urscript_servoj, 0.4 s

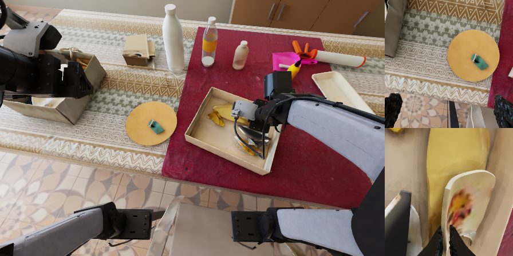R joints 1 90 52 -28 0 -74, 350 -225 51, 41 0 -91, 88 -26 39, 9. L joints 13 78 99 -85 7 11, 275 275 296, 45 -1 -89, 0 -100 1, 94. Camera 47 -3 556, 46 1 -89, 2 -100 0
servoj([0.0195, 1.5688, 0.9108, -0.4872, 0.0056, -1.2982]) # right
rq_move(230) # right
servoj([0.2235, 1.3580, 1.7204, -1.4796, 0.1166, 0.1893]) # left
rq_move(0) # left

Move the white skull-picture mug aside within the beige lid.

servoj([0.2080, 1.4653, 0.9721, -0.6851, 0.1312, -1.0936]) # right
rq_move(247) # right
